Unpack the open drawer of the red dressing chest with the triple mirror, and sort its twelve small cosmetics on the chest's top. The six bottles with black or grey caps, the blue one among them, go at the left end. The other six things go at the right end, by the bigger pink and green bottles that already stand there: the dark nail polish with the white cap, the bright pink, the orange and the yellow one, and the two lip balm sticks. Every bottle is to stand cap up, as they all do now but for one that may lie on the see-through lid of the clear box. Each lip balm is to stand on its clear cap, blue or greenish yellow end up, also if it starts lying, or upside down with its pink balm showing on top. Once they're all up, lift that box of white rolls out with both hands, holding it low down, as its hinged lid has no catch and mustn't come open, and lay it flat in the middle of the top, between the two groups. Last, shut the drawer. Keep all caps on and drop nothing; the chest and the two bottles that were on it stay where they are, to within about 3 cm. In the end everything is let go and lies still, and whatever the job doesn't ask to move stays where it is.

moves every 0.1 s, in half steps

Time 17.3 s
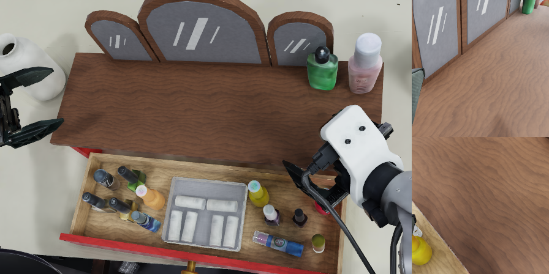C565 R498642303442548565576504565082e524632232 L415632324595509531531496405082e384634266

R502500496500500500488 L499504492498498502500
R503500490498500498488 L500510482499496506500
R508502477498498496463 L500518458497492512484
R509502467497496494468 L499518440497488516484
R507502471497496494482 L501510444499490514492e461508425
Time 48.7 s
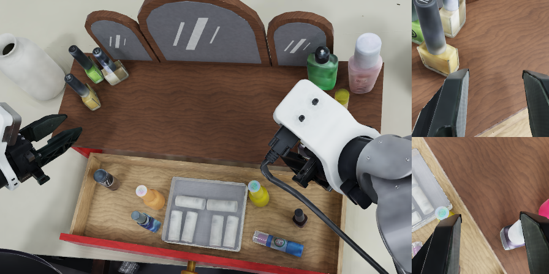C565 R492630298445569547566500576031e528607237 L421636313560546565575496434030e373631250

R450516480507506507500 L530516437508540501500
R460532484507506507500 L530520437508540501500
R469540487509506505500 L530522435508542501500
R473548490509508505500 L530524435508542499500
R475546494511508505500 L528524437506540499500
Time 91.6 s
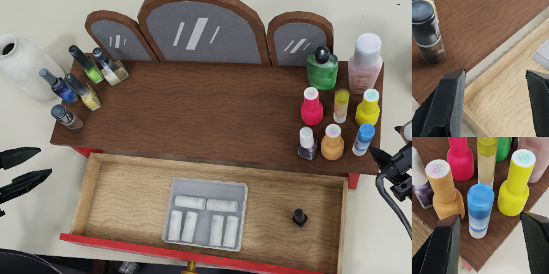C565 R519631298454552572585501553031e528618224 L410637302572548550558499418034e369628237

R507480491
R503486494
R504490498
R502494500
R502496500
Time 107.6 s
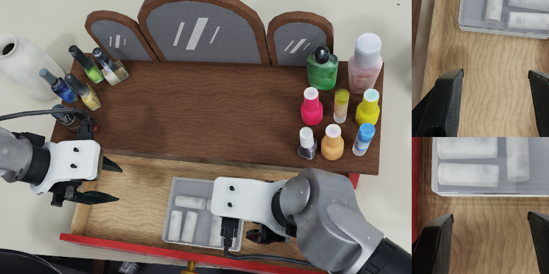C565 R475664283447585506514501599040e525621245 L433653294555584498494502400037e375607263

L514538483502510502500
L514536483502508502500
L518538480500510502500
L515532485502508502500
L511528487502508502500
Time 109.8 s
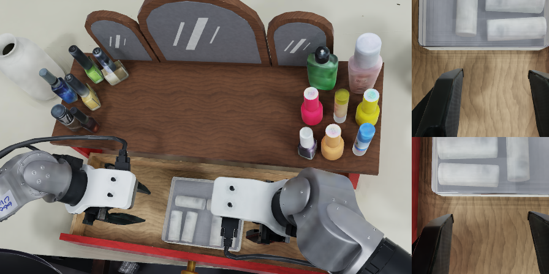C565 R475664283447585506514501599040e525621245 L438664289553585495484504401037e377613267

R496524502 L506526499496500500500
R499536506 L508534501
R503538506 L506534503496498500500
R503534506 L504530504
R503528506 L502524504
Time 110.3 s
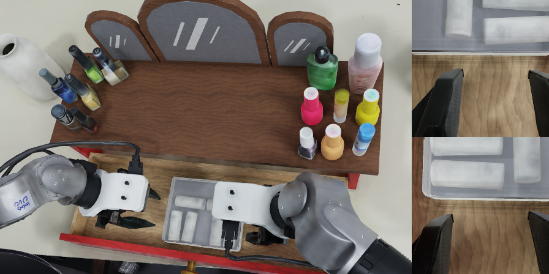C565 R474671284447584505512502599040e524625246 L440672288553585492484500401037e379617268

R502524504 L502520504498500500500
R502522504 L504518502
R502520502 L502516504
R500518502 L502514502
R502516502 L502512502
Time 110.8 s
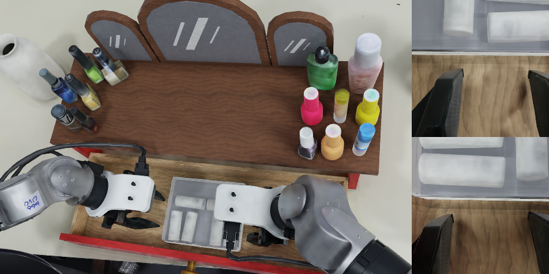C565 R474674284447585505513501599040e523627246 L440675288552585491484499401037e380619269

R502514502 L502512502
R502510502 L500506502
R502506500
R502504500
R502504500
R502504500
R502504500
R502504500
R502504500
R502504500
R498500500 L504500500
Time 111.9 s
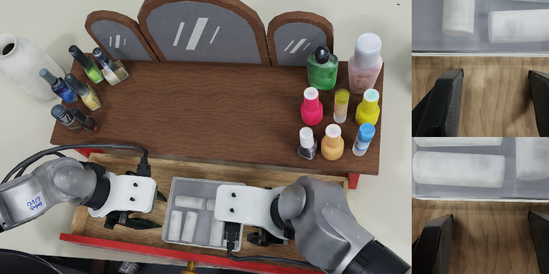C565 R474676284447585506512501599040e523628246 L441677288553585491484499401037e381620269

R494498501 L506498499
R488496501 L512496497
R482496500 L518496496
R482494498 L522494496
R482494498 L520492494
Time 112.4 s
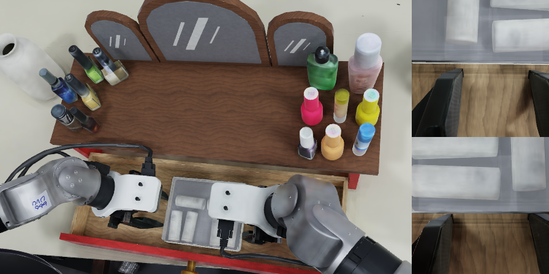C565 R472676285449586507514501599040e522628247 L442677289551586492485500401037e382620270

R486492499 L516490495
R488492499 L516488495
R488488497502494504500 L516484495
R488484497502494504500 L515480493
R488466499502494504500 L515466493499504494500
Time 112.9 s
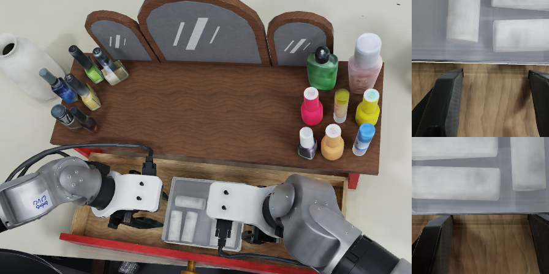C565 R472675285450586507515501599040e522628248 L442676289550586492486499401037e382619271

R488452499503496506500 L516452495499504494500
R486430499503496506500 L516432495499504494500
R486418495501496506500 L515418493497504494500
R486406495501494506500 L515410489497504494500
R485406491499494506500 L517406486497504494500
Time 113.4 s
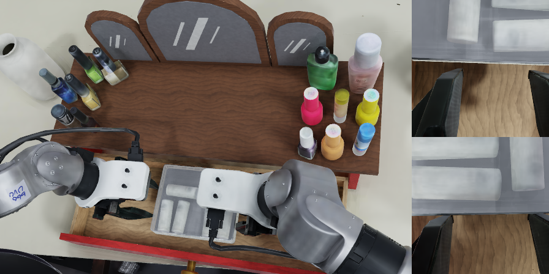C565 R472663286450586508516500599040e523623250 L442663290550586494487501401037e381613271

R485406491501494506500 L517408484497506494500
R485410489501494506500 L516410482495506494500
R485424489501494506500 L516426482495506492500
R485440489501494506500 L516440482497506492500
R487464491501492506500 L517462484497508492500
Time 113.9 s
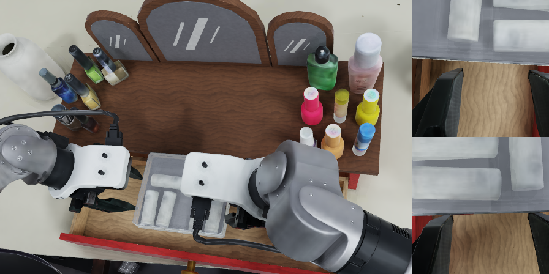C565 R472646286450586508517500599040e523615254 L442647289550587494489500401037e381605271

R487478493501492506500 L517476488499508492500
R488488495501492506500 L517486490499508492500
R488488499503494506500 L517486492499508492500
R488488499503492506500 L519486492499508492500
R488488499503492506500 L517486492499508492500
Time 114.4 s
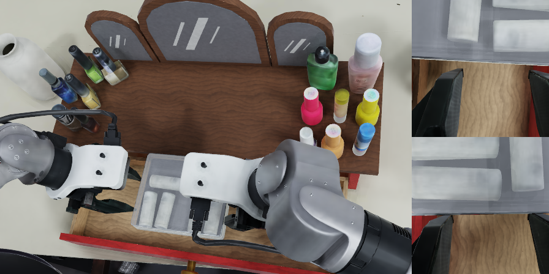C565 R472645285449586507516501599040e523614254 L442646289550587493488499401037e381604270

R488488499505492506500 L517488492501508492500
R488490499504494504500 L517488492501508492500
R488490499502494504500 L517486492501508492500
R489484509503494506500 L518484502501508492500
R488480517503494506500 L519480512501508494500
